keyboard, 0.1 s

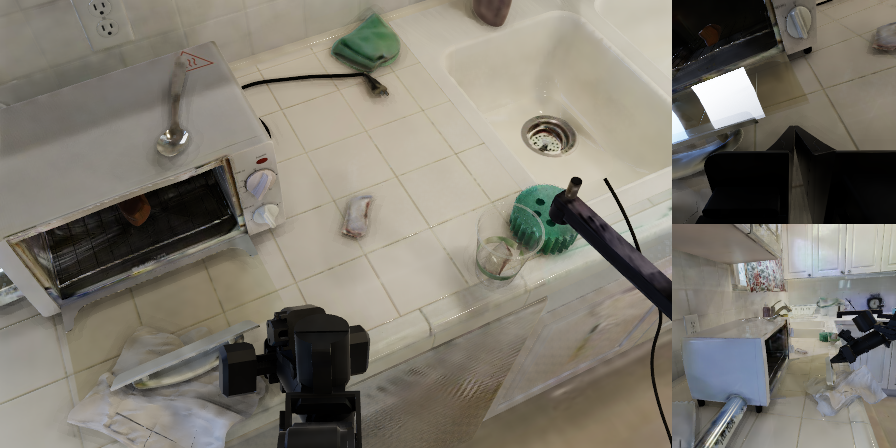R -92 774 356, -38 52 76, 92 27 27, 0. Camera 808, -2 82 57, 100 2 0

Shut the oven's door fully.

> a1 r11 w3 i2 l1
